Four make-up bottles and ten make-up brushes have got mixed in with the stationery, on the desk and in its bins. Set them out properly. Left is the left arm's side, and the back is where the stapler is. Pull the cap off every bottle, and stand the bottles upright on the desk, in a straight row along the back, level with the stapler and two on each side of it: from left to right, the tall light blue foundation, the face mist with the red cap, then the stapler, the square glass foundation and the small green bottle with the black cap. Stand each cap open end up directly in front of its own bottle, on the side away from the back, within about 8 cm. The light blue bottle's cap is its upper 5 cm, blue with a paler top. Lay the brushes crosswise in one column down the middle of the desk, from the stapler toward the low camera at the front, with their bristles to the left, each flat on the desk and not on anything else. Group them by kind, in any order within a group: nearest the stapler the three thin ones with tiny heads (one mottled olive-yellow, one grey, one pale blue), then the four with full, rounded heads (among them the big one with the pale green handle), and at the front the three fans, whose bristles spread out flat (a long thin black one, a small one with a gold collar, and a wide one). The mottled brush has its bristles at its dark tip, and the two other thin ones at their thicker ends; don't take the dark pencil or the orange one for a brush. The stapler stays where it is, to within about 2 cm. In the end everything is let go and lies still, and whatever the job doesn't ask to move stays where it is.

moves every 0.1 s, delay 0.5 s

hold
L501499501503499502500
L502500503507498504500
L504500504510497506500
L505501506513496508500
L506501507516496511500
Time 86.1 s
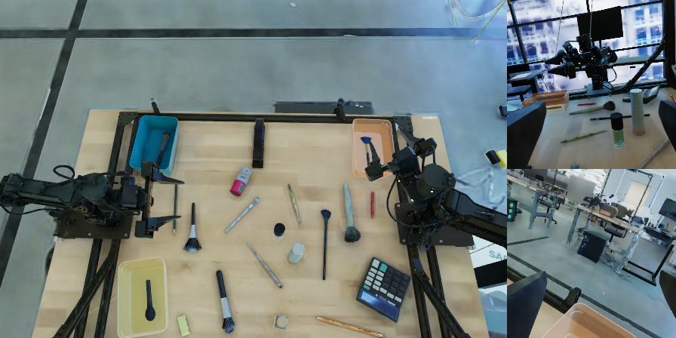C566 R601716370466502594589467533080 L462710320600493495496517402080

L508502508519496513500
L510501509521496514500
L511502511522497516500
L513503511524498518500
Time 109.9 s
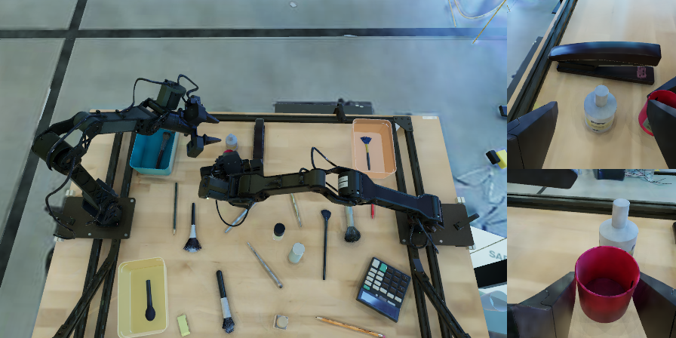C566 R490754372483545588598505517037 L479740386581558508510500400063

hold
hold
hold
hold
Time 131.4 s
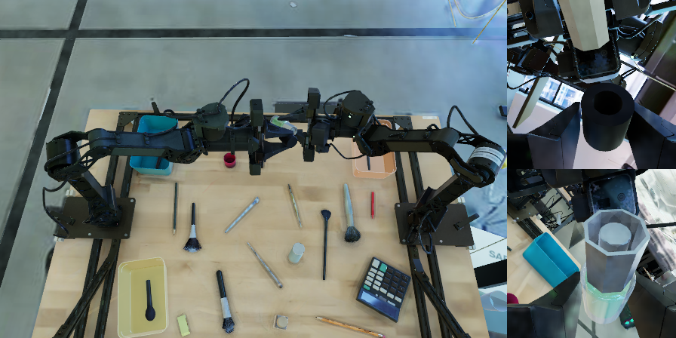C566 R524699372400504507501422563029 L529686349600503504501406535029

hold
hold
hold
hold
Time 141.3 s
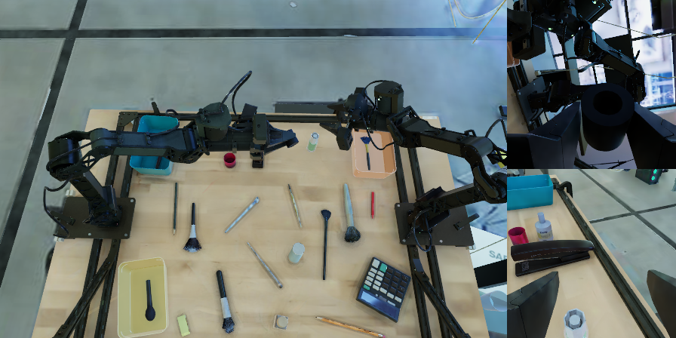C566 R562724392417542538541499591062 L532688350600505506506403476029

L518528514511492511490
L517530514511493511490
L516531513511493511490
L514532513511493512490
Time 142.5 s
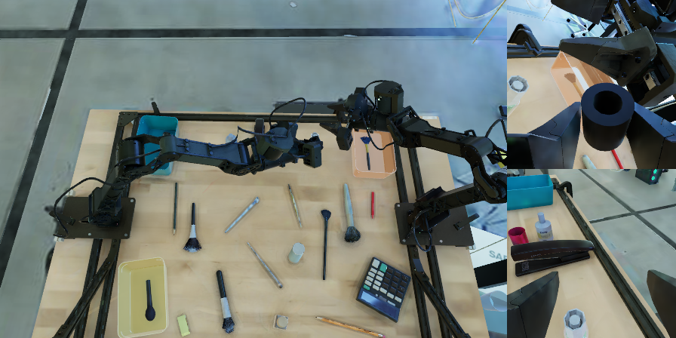C566 R562724392417542538541499591062 L553723365584533543554437443029

L503534505512496516490
L500534506512496516490
L499534505512496516490
L499535504509497512490
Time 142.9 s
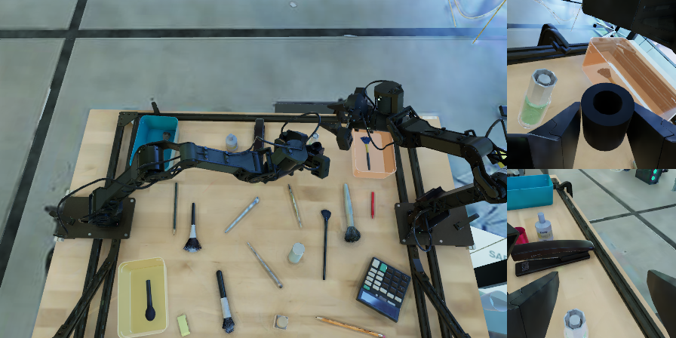C566 R562724392417542538541499591062 L555737368574540554567460438029

L499536502506499508490
L499525500503500504490
L499513502
L500504501500499500514
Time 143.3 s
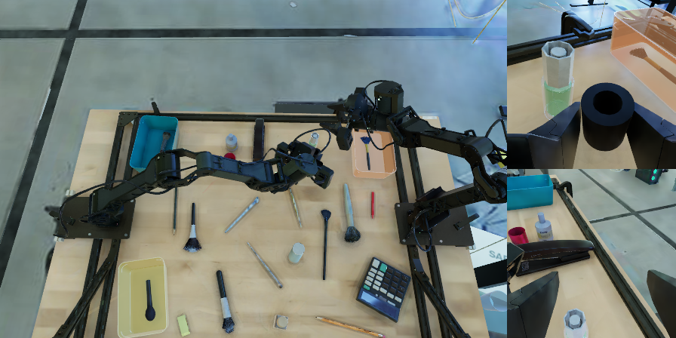C566 R562724392417542538541499591062 L556751370562544565576487436029

L500502501500499500514
L501500500500500500512
hold
hold
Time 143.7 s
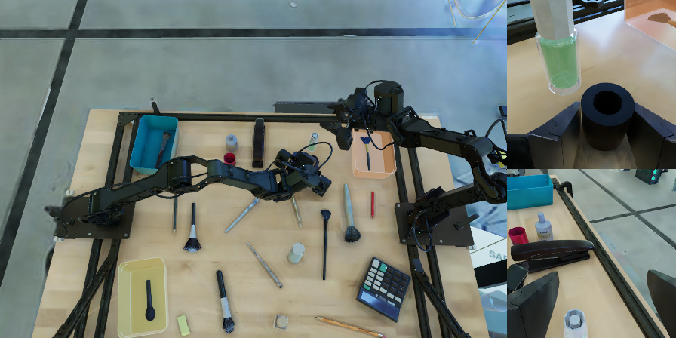C566 R562724392417542538541499591062 L555763371557545569577500437029

hold
hold
L493496493
L488491484
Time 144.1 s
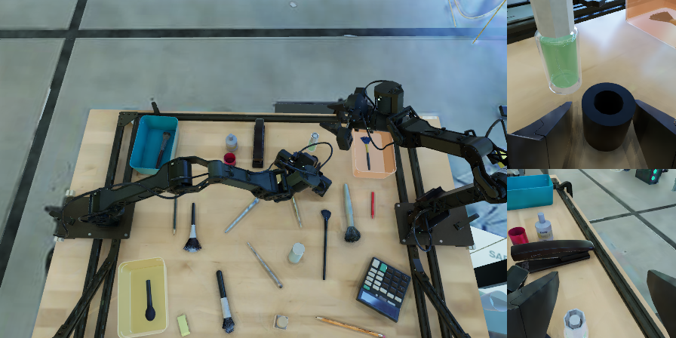C566 R562724392417542538541499591062 L555763371556545570578500437041

L488487483500500500522
L491486487500500500522
L492487490500500500514
L491488490
L492471491
L493456492
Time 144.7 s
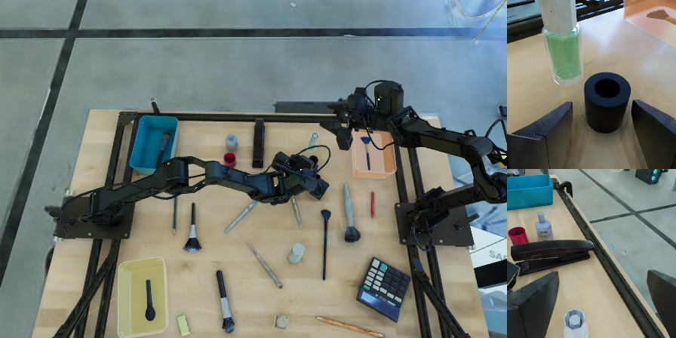C566 R562724392417542538541499591062 L552761367556545569577501437045

L497467495
L499489499
hold
hold
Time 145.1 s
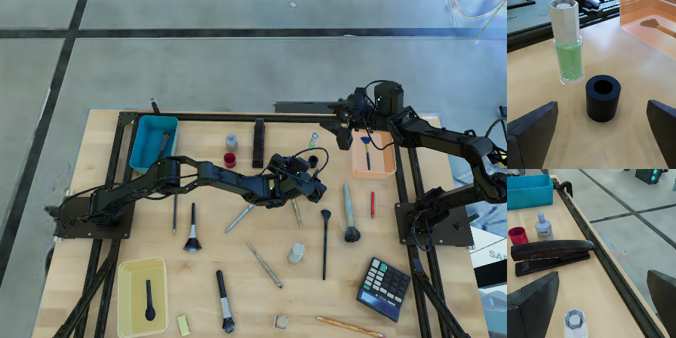C566 R562724392417542538541499591062 L549755363556545569577500437063

hold
hold
L500497489499502500500
L497488463499508501500
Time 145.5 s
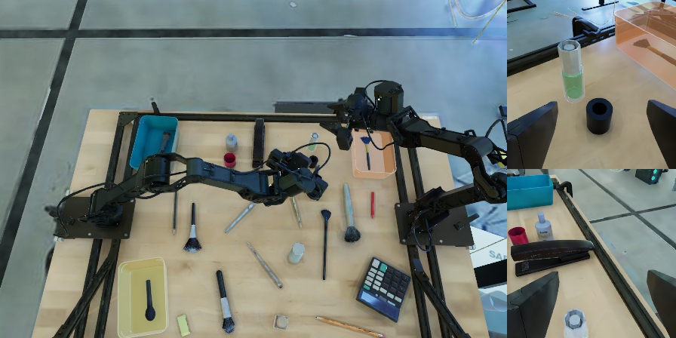C566 R562724392417542538541499591062 L548744362556544569578500437063

L492477427498516502500
L482469400497523503500
L468466387497527504500
L453469387497529505500
L443474398498528505500
L441481417498525505500
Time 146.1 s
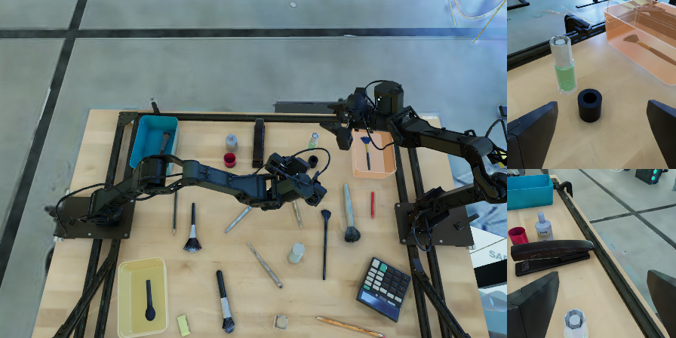C566 R562724392417542538541499591062 L547742352561546565573500432063

L449488441499520504500
L466493466499512502500
L485498487500505501500
L497500498
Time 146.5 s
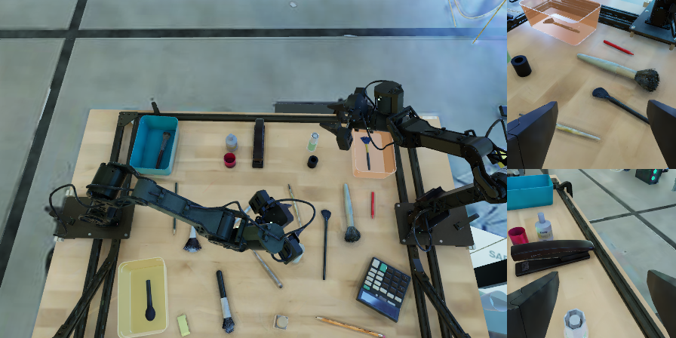C566 R562724392417542538541499591062 L531728309577552536543500410063

hold
hold
hold
hold
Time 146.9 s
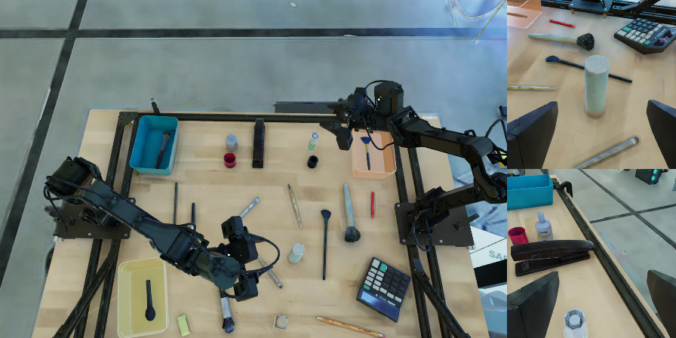C566 R562724392417542538541499591062 L514723288581556517520500402063

L507508502
L513517504
L516523506
L517522505
L517522504
L517521504
L516521504
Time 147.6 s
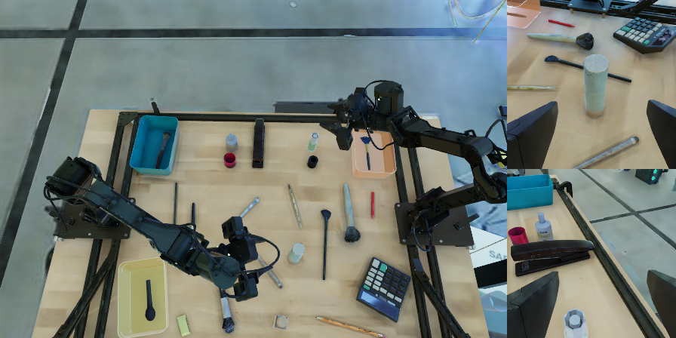C566 R562724392417542538541499591062 L515725289581556516520500402063

L517522505
L518522505
L521520505
L522519504
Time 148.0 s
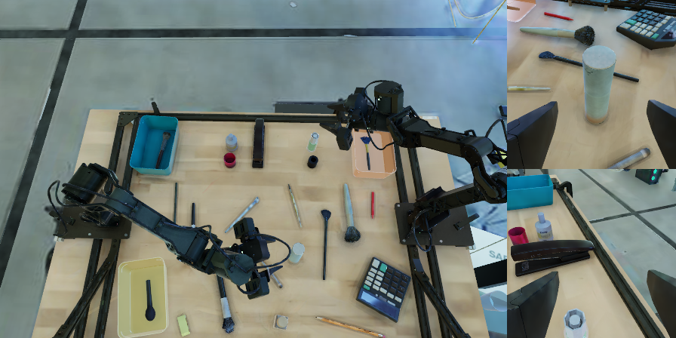C566 R562724392417542538541499591062 L521734291581556516520500402063

L522520505
L515515503
L509509503
L504503500500500499460
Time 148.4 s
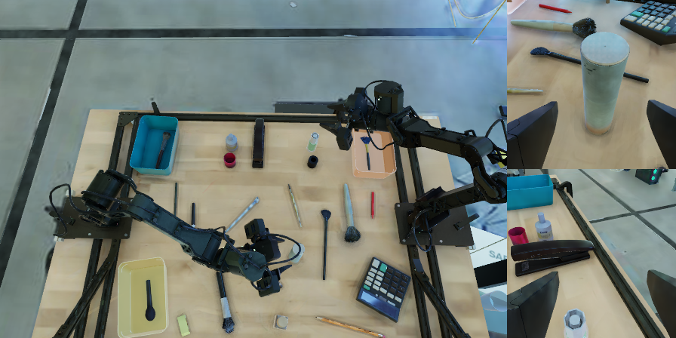C566 R562724392417542538541499591062 L528743293581556516520500402063

L501502500500500500460
L500500500500500500460
L500500500500500500469
L500500499500500500469
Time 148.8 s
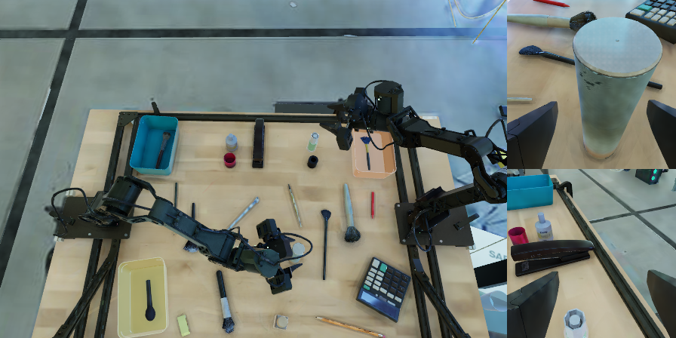C566 R562724392417542538541499591062 L536750294581557516520500402063

L500501500500500500469
L499479500
L498459500
L499446500
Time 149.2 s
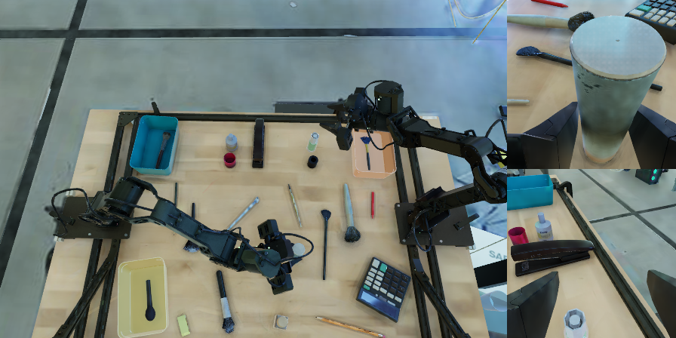C566 R562724392417542538541499591062 L536750294581556516520500402033

L500445500
L500467500
L500488500
hold
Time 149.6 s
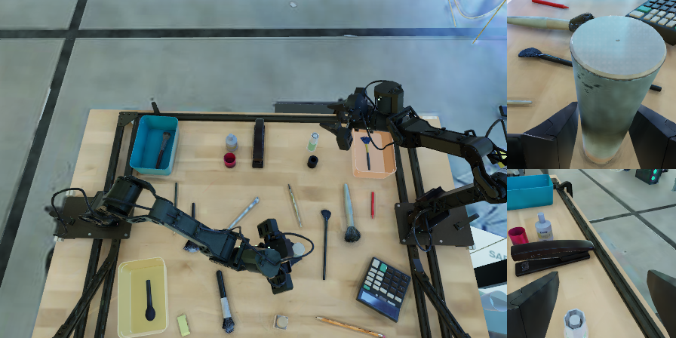C566 R562724392417542538541499591062 L536746294581557516520500402033

hold
hold
hold
L498500509500497501490
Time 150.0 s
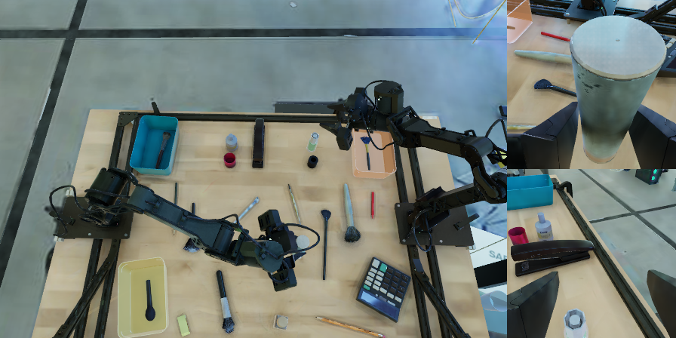C566 R562724392417542538541499591062 L536729294581556516520500402033

L493502534498488502490
L484504566497477504490
L471505596496466504490
L454503613496458504490
L436502619497453503490
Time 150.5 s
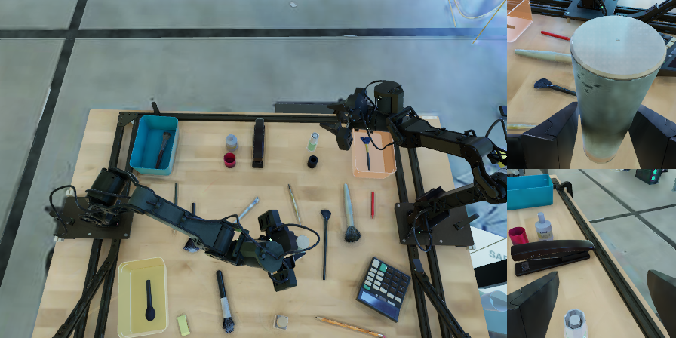C566 R562724392417542538541499591062 L536730294581556517520500402033

L419499616499450502490
L407497605501451501490
L402493588503453500490
L405491568505458500490
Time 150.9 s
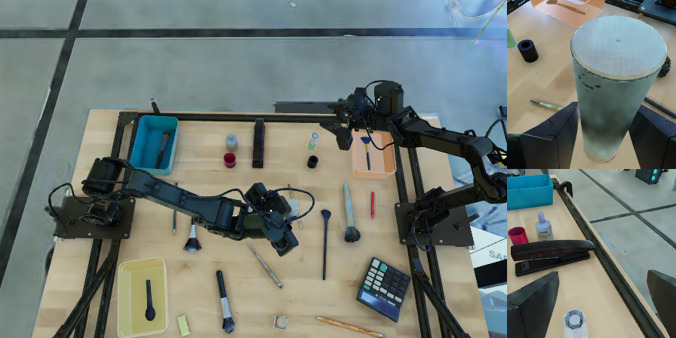C566 R562724392417542538541499591062 L529731323567561541553499415033

L416490549506465500490
L434492532506474500490
L460495517504485500490
L484497506502494500490
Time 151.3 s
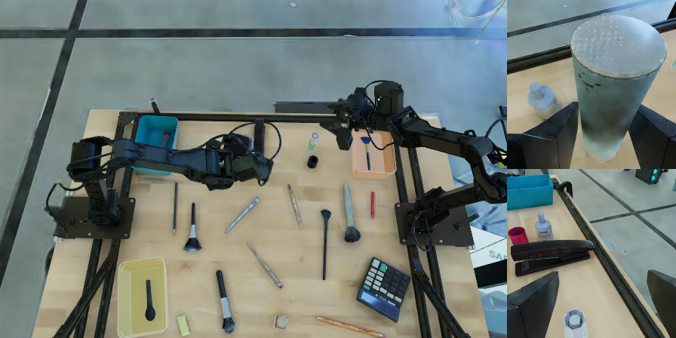C566 R562724392417542538541499591062 L498729368525562574595500468033

L497500500
hold
hold
hold
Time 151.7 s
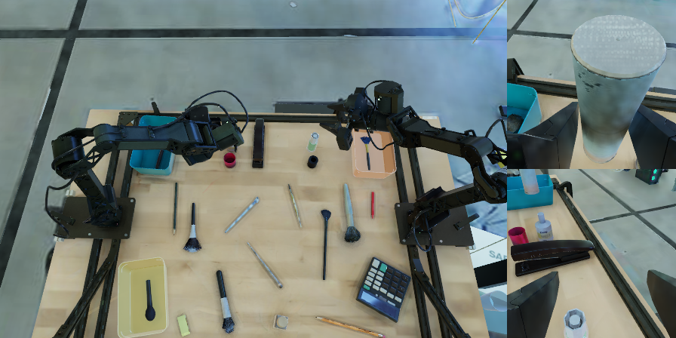C566 R562724392417542538541499591062 L468726388490556582599500512033

hold
hold
hold
hold
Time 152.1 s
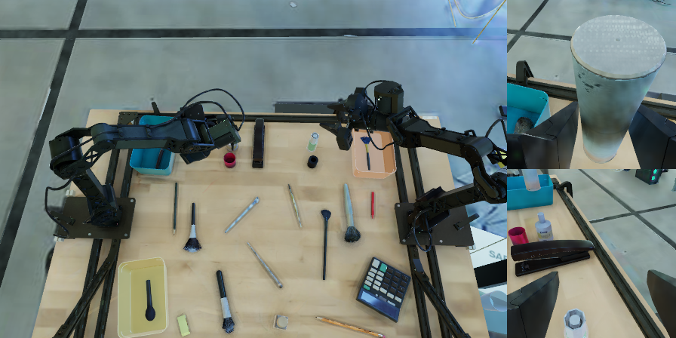C566 R562724392417542538541499591062 L466725388487555583599500515033

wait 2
L500511500
L500523500
L500530500
L501530500
L501529500
L500529501
L500529501
L500530500
L501521499
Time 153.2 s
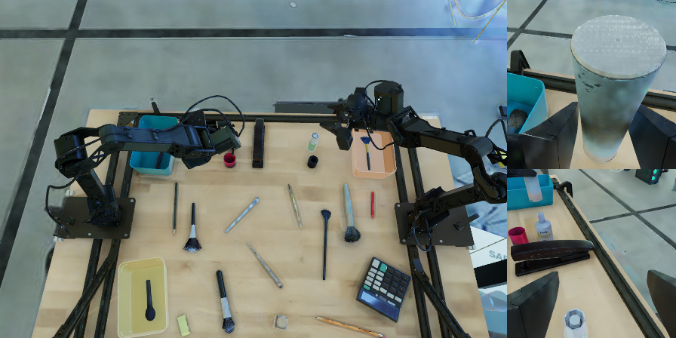C566 R562724392417542538541499591062 L466734388487555583599500515033

L500512500
L501504500500500499514
L500502500500500500514
L500501500500500500512
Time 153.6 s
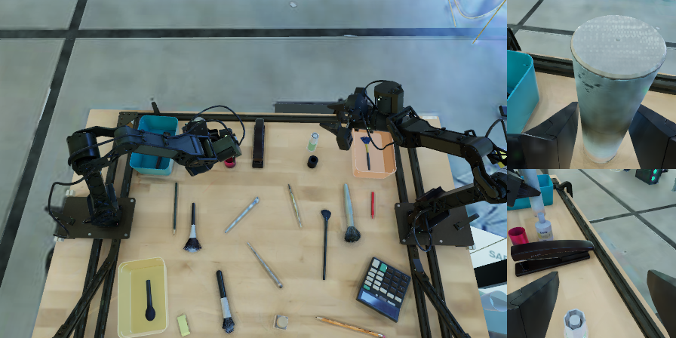C566 R562724392417542538541499591062 L466745388487555583599500515033

hold
hold
hold
hold
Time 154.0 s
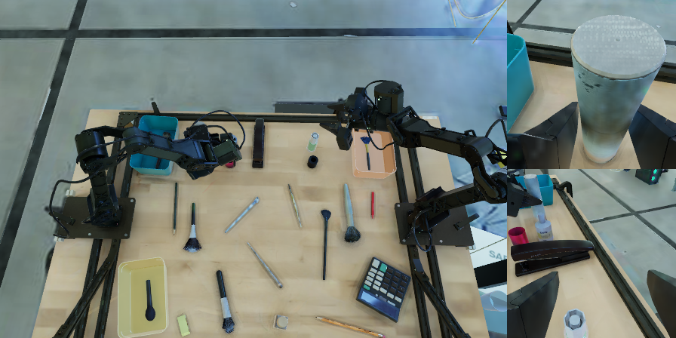C566 R562724392417542538541499591062 L466750388488555583599500515038

L501494491
L503488482
L504484482499500500519
L502484486499500500519
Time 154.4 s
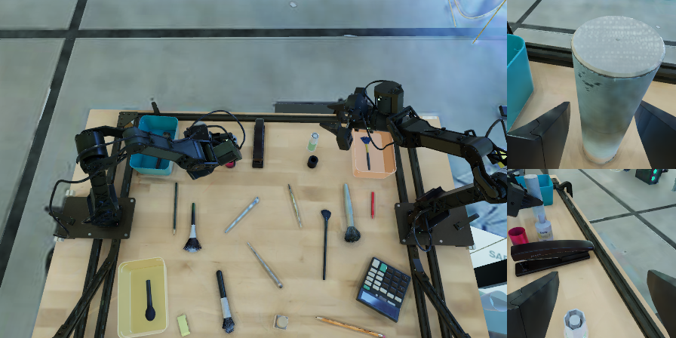C566 R562724392417542538541499591062 L466750388488555583599500515045

L502484488500500500511
L502485489
L502469490
L501454491
L500467495
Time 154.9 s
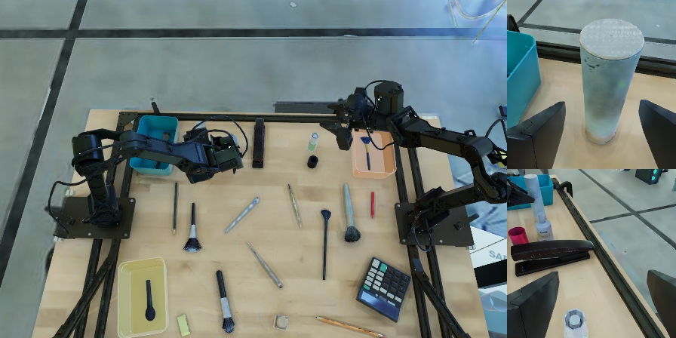C566 R562724392417542538541499591062 L467746382487555582599500515057

L500489499
hold
hold
hold
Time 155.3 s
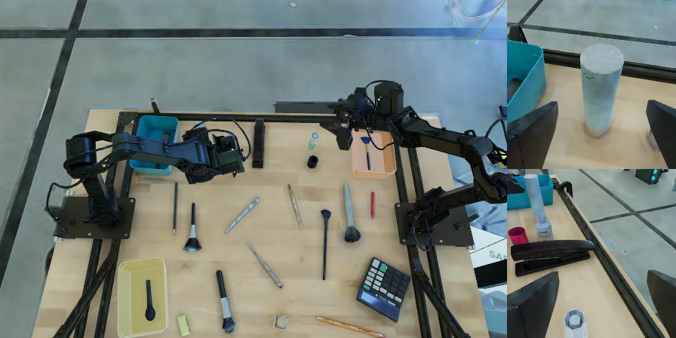C566 R562724392417542538541499591062 L468736378488555582599500515063

hold
hold
hold
L513495494500502493500
